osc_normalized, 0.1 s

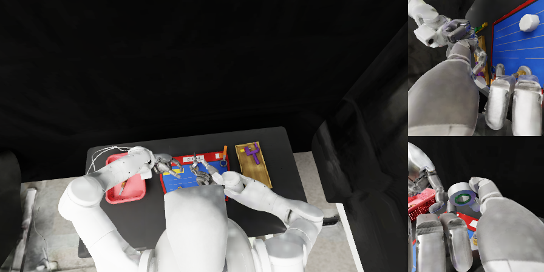R 434 15 197, 71 64 29, 37 -69 62, 38, tips -52 -71 198, -49 -119 198, -26 -77 96, -8 -80 90, 10 -87 79. L 397 98 177, -65 -61 -46, 64 -10 -76, 51, tips -52 66 196, -51 127 197, -25 79 99, -6 81 93, 14 87 83. Camera 62 -8 1295, 43 -3 -90, -9 -100 -1

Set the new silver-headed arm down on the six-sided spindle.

[0.008, 0.000, -0.032, -0.095, -0.180, 0.047, 1.00, 0.000, 0.000, 0.000, 0.000, 0.000, 0.000, 0.000, 0.000, 0.000, 0.000, 0.000, 0.000, 0.000, 0.000, 0.000, -0.027, 0.039, -0.051, 0.027, -0.166, -0.130, -0.03, 0.000, 0.000, 0.000, 0.000, 0.000, 0.000, 0.000, 0.000, 0.000, 0.000, 0.000, 0.000, 0.000, 0.000, 0.000]
